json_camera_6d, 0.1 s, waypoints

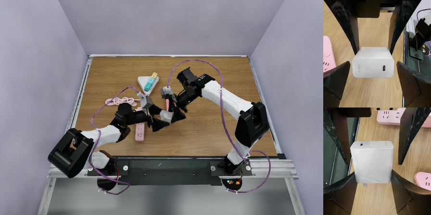R 44 44 856, -74 58 34, -21 -68 70, 52. L 17 46 853, 98 -19 11, 21 67 -71, 79. Camera 940, 0 -48 -88
{"right": {"position": [0.044, 0.044, 0.856], "rotation": [-0.642, -0.444, -0.625, -0.214, -0.679, 0.702], "gripper": 0.052}, "left": {"position": [0.017, 0.046, 0.853], "rotation": [-0.060, -0.719, -0.692, 0.208, 0.669, -0.713], "gripper": 0.079}}

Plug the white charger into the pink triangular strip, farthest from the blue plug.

{"right": {"position": [0.044, 0.044, 0.857], "rotation": [-0.645, -0.446, -0.621, -0.206, -0.681, 0.703], "gripper": 0.012}, "left": {"position": [0.018, 0.040, 0.849], "rotation": [-0.061, -0.707, -0.704, 0.220, 0.679, -0.701], "gripper": 0.079}}
